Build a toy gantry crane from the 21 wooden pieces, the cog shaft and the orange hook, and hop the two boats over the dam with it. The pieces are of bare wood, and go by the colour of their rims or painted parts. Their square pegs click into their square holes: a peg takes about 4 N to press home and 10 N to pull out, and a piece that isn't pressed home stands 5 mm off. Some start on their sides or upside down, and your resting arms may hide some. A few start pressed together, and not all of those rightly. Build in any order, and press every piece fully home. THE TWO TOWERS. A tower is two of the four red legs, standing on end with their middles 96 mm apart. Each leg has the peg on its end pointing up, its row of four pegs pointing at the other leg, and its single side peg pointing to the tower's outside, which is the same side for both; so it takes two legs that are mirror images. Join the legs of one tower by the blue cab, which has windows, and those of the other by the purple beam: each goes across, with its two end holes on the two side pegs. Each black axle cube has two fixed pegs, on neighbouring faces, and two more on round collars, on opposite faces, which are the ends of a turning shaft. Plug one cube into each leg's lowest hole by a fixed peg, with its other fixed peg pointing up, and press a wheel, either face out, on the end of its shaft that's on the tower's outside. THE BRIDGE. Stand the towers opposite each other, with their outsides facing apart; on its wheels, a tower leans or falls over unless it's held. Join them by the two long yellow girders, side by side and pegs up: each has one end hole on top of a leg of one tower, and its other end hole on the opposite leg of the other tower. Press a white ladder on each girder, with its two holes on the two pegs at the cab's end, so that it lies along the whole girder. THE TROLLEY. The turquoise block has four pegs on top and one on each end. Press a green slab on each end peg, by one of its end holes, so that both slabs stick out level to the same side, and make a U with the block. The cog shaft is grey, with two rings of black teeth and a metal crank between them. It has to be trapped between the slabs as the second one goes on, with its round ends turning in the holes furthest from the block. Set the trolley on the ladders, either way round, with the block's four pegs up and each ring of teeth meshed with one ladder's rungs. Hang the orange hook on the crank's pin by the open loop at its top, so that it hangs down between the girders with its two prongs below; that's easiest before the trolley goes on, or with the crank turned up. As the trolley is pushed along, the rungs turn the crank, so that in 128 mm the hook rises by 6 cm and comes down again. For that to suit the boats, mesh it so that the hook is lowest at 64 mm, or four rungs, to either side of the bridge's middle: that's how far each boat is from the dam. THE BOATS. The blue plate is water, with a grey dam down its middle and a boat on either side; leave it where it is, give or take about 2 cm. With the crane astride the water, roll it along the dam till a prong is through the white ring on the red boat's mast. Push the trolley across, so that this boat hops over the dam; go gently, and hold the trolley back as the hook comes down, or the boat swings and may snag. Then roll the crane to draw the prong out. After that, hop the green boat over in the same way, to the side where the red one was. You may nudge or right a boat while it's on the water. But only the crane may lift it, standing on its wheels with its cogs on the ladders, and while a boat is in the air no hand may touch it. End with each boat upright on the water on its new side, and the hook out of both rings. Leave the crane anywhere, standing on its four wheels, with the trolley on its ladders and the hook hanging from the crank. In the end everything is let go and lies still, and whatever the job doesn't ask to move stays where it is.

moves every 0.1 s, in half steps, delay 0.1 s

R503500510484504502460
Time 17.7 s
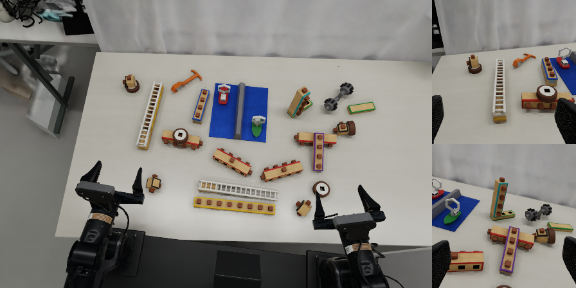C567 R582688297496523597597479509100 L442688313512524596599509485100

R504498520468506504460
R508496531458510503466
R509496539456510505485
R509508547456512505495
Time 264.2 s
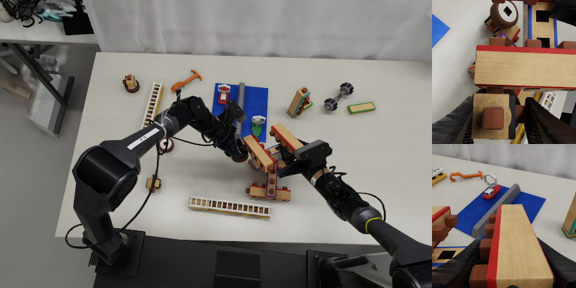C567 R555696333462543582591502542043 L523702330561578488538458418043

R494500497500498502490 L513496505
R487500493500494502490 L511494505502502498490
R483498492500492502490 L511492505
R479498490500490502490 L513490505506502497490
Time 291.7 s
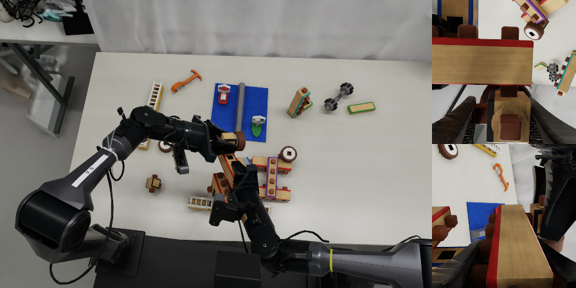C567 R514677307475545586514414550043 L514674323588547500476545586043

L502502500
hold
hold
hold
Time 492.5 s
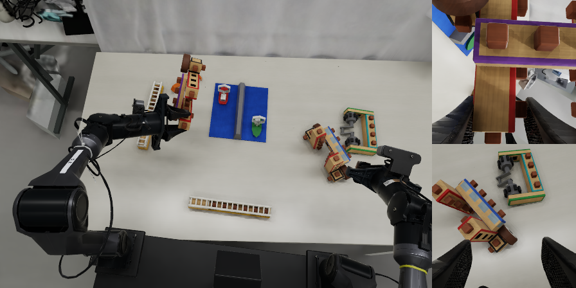C567 R604684311519576562596500471062 L484685346583544535521418553043

L473460507492484487490
L481460506499490490490
L483462506501492492490
L483462506501492492490
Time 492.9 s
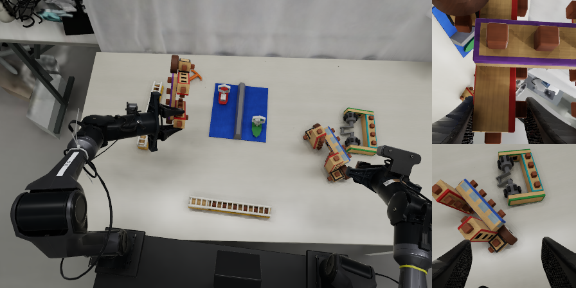C567 R604684311519576562596500471062 L480685347581544538513423562043

L481462506501490490490
L481462506499490490490
L481462506499490490490
L485460506503494492490
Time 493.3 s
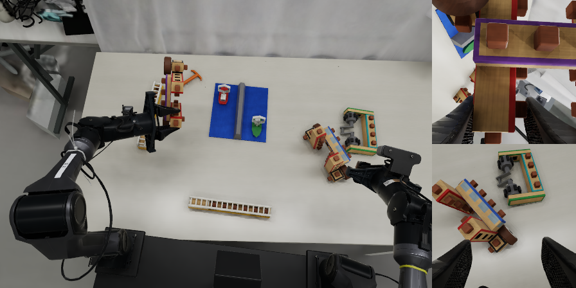C567 R604684311519576562596500471062 L477685348580544541506427568043

L490462503507498495490
L496462502512502497490
L498462502512502497490
L498462502512502497490
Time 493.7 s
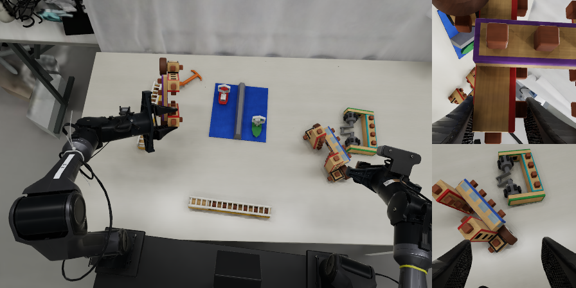C567 R604684311519576562596500471062 L476685348579544542503428570043

L498462502512502497490
L498466502510502497490
L500474502508504497490
L500484502506502499490
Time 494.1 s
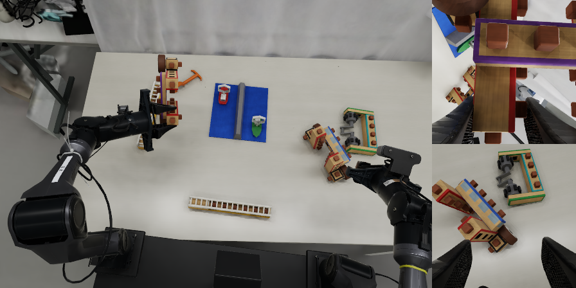C567 R604684311519576562596500471062 L476682348580542543503426567043

L500492502
hold
hold
hold
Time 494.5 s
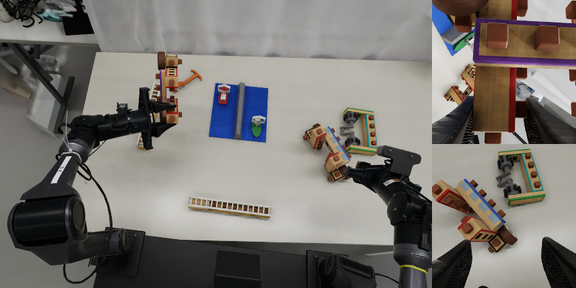C567 R604684311519576562596500471062 L476680348580541543503425566043

hold
L484502502489490493490
L468502506479478488490
L458504505470470483490
L456508503465468480490
L454512501463466478490
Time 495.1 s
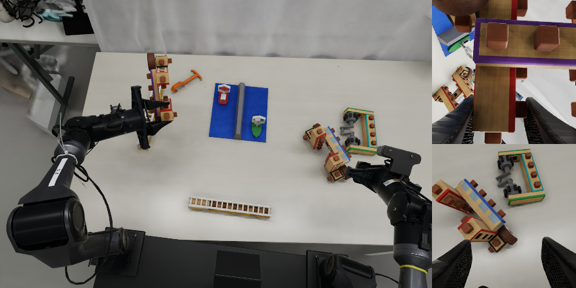C567 R604684311519576562596500471062 L470679350577540549489433573043

L454512499463466478490
L453512497465466478490
L453512497465466478490
L455514497467466476490
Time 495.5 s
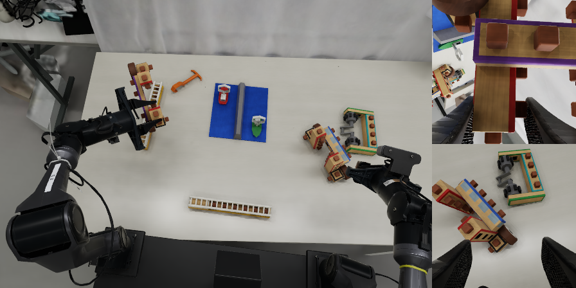C567 R604684311519576562596500471062 L463679350573541555470447579043

L455514495467466476490
L455514495467466476490
L455512495467466474490
L455514493467466474490
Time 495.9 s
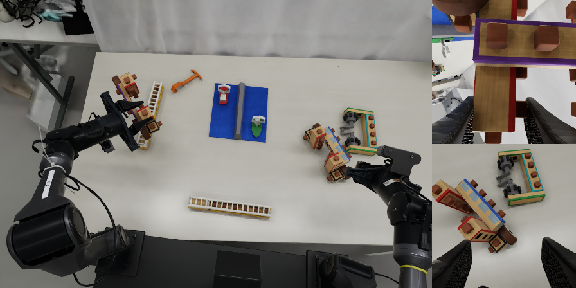C567 R604684311519576562596500471062 L455680350567541562447467578043

L457516491469466471490
L459516491469466471490
L459516491469466471490
L458516489468466469490
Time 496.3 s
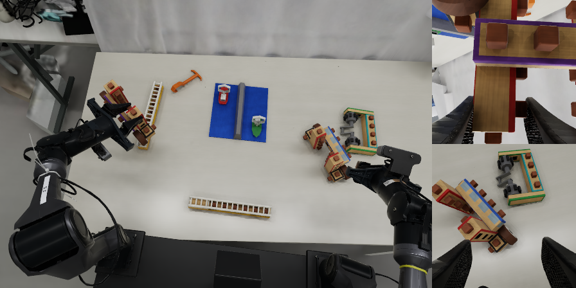C567 R604684311519576562596500471062 L448680349560541568430487570043

L456518487468466469490
L454542487468482488490
L452564485466498504490
L454578483468516518490
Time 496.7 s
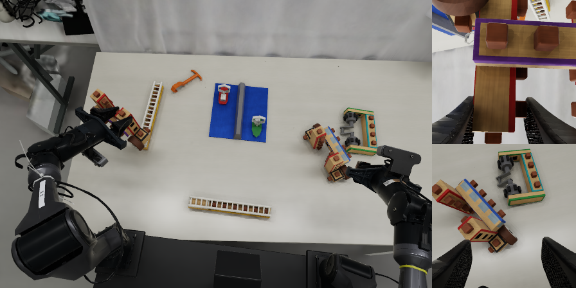C567 R604684311519576562596500471062 L440684348555547569422501562043

L456584483468524522490
L455586479470528524490
L457582475474528523490
L467564478480522516490
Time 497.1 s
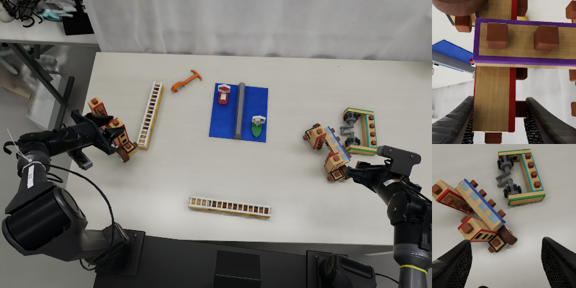C567 R604684311519576562596500471062 L433694346556562555430500572043

L480560482483514510490
L486556487486508504490
L489554489488506501490
L489550491490504503490
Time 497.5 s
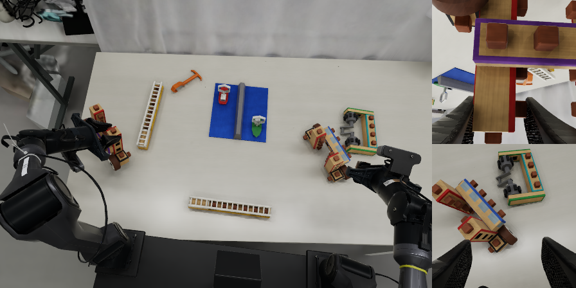C567 R604684311519576562596500471062 L430703343557569545438500579043

L489540493492502503490
L491534493492498503490
L493532495492496501490
L495532494492496499490
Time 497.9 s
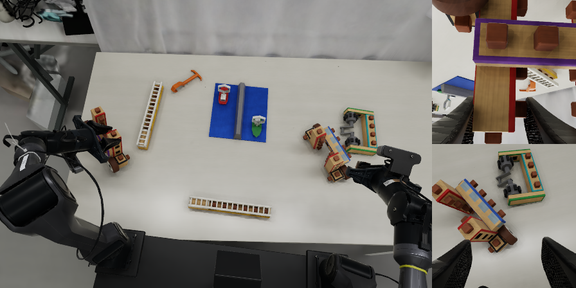C567 R604684311519576562596500471062 L429706343557570543440499580043

L499534492492496499490
L501534492492496497490
L501534492494496497490
L501532494494496497490
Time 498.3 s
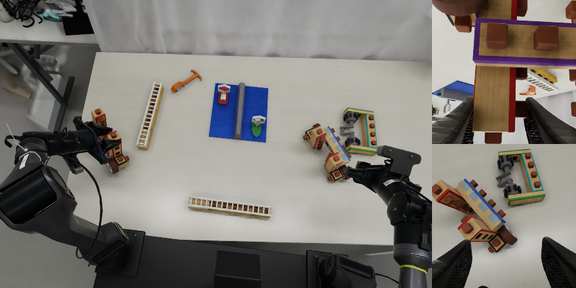C567 R604684311519576562596500471062 L429708343556571542441499580043

L499530494494494497490
L499524494494494497490
L499522494494494497490
L501520494492494497508
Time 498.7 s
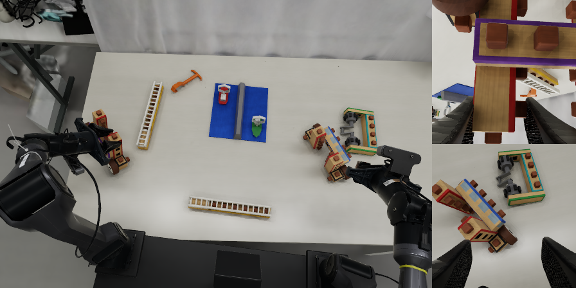C567 R604684311519576562596500471062 L429710343556571543441498581043

L501520494491494495500
L501518494491494495521
L501518494491494495520
L501518494494494497511
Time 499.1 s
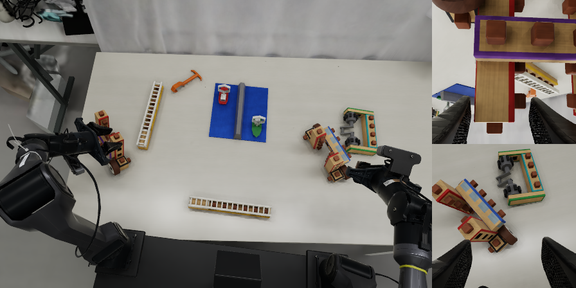C567 R604684311519576562596500471062 L428710343556571543440499580062

L501516494494496497500
L502512496496496498500
L500506498
hold
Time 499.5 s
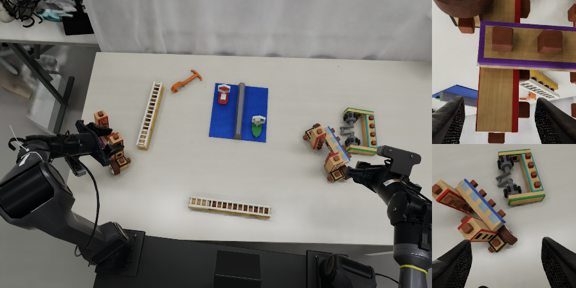C567 R604684311519576562596500471062 L429712342556571542439501579063

hold
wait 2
L487482489
L474466481
L462446482504502504500
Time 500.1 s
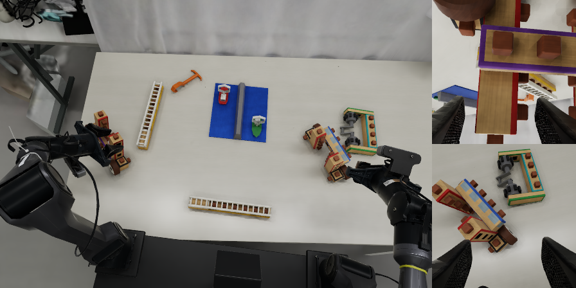C567 R604684311519576562596500471062 L427711342556571543437502578063

L458432489509506509500
L455414511518506520489
L453400528525506529489
L454388537532506535494
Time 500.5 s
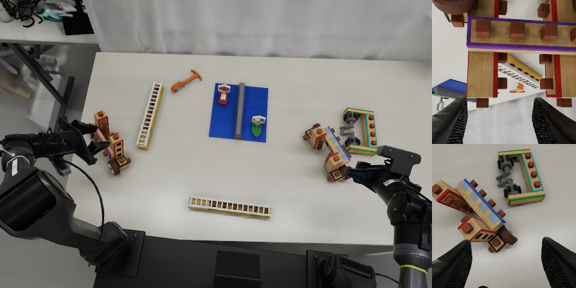C567 R604684311519576562596500471062 L419699343550571549437491577053

L456384539534506536500
L470400536530514537500
L482418532524520537500
L499452526514530537500
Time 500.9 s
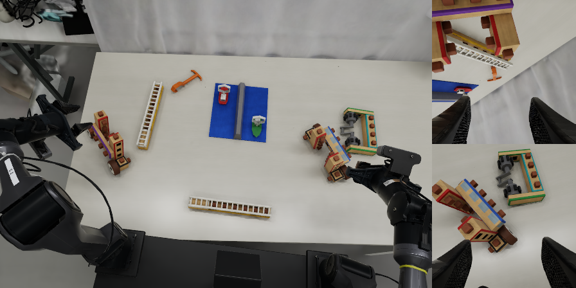C567 R604684311519576562596500471062 L411684350539570560443467575052

L513478525508538537500
L519496524504544536500
L519508524502546534500
L519512524502546534500
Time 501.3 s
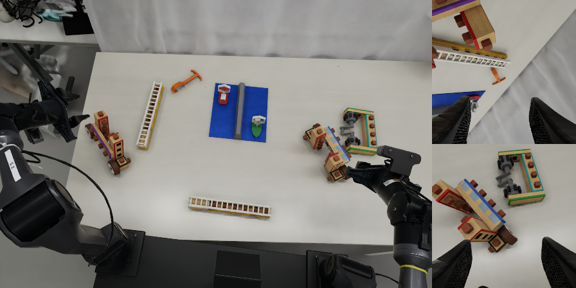C567 R604684311519576562596500471062 L413682355537575555465456583052

L519512524502546534500
L519510526504546534500
L519508528504546534500
L521508528504546534500
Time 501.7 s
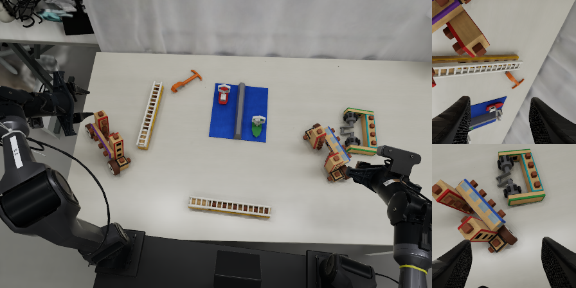C567 R604684311519576562596500471062 L416684359537580548493451587052

L521508528504546534500
L521510528504546532500
L521508528506546532500
L522508530506546532500
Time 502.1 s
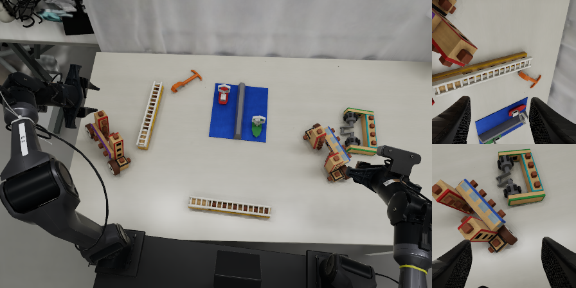C567 R604684311519576562596500471062 L419687364534585541520451585052

L524506530506546532500
L524506532506546534500
L524506532506546532500
L526506531506546532500
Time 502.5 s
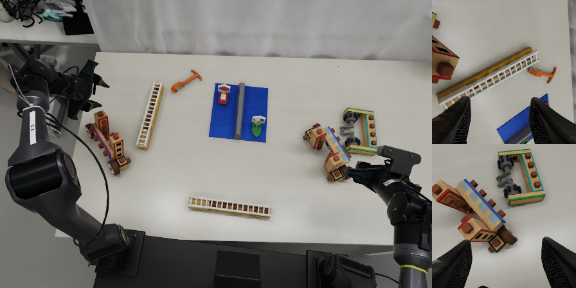C567 R604684311519576562596500471062 L423689369531588536543453577052

L526506531508546531500
L528506531508546531500
L530504531508546531500
L530502533508546531500
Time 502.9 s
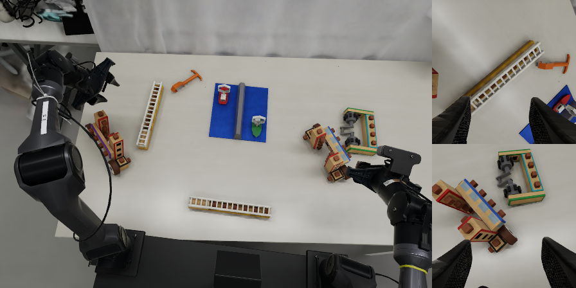C567 R604684311519576562596500471062 L428692374525592531569460560052

L530502535508546531500
L532502535510546531500
L534502534510546531500
L536500534510546531500
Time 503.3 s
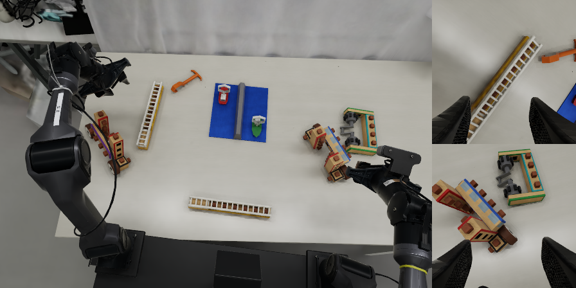C567 R604684311519576562596500471062 L433694379519594529586470540052

L536498536510544531500
L539498538512544531500
L540498536512546531500
L542498535512546531500
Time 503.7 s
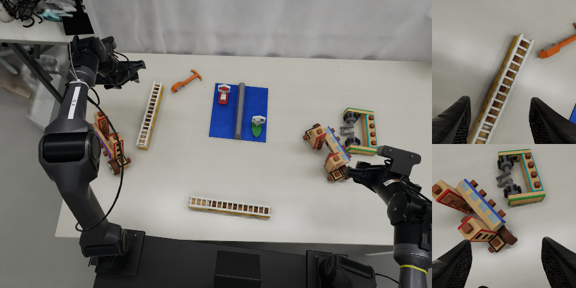C567 R604684311519576562596500471062 L439695384514595529596480521052

L543496537512546531500
L544506531508544531500
L543518523503544530500
L528540499495532523500
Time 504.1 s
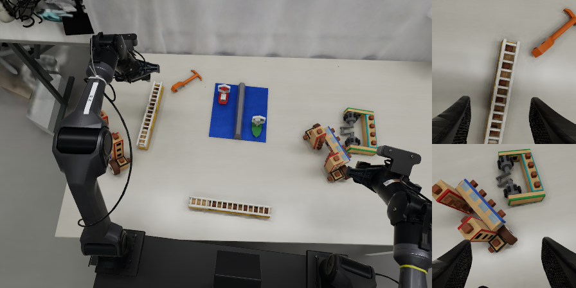C567 R604684311519576562596500471062 L446698389507595529600493497052

L514556478486520516500
L502566466479512512500
L497548476487508508500
L497548470485506508500
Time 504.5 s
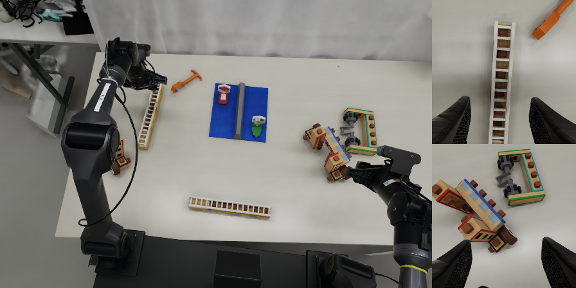C567 R604684311519576562596500471062 L449709384504598518599499487052

L496548464483506506500
L498550462483504506500
L498546466485506506500
L497538474489504505500
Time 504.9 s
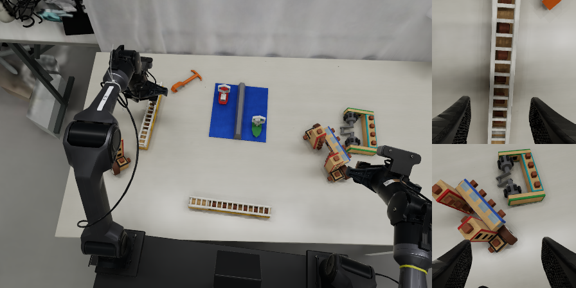C567 R604684311519576562596500471062 L448717378502600508599499486052

L498530482493506505500
L499524488496506504500
L499518492498506504500
L500514496498506504500
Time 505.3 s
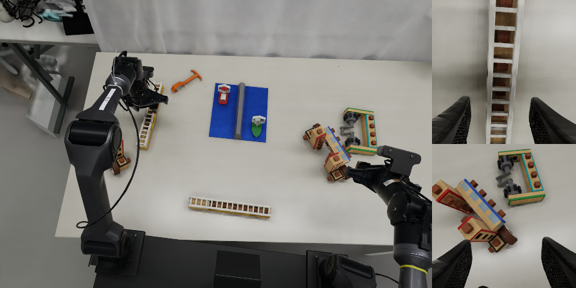C567 R604684311519576562596500471062 L448723374502600502599498486052

L500512496498506504500
L500512496498506504500
L500512496498506504500
L500512496500506504500
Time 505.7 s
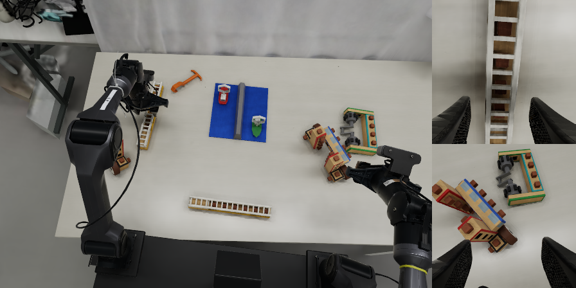C567 R604684311519576562596500471062 L448725373502600500599498486052

L500506500500506504500
L500502502502506504500
L501496506502506504500
L501496506502506504500
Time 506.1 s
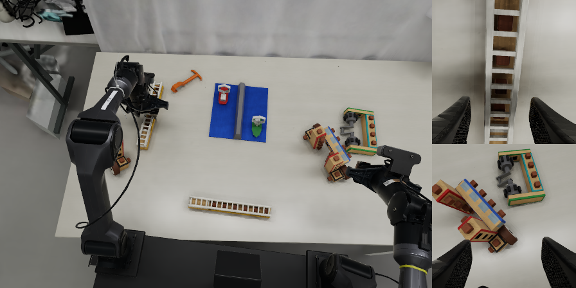C567 R604684311519576562596500471062 L447727372501600498599498487052

L501496506502506504500
L501494506504506504500
L501494506504504504500
L503494506
L502494504
